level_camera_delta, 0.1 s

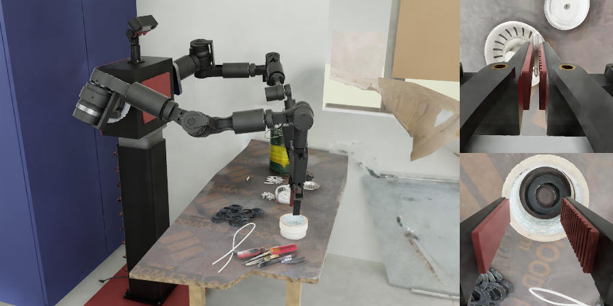R 224 749 1502, 0 99 11, 6 11 -99, 45. L 298 787 1884, 17 98 -14, -82 22 54, 5. Camera 849, 0 34 94, 100 0 0

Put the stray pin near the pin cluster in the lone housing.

R500500500500500500501 L530501496497487500495
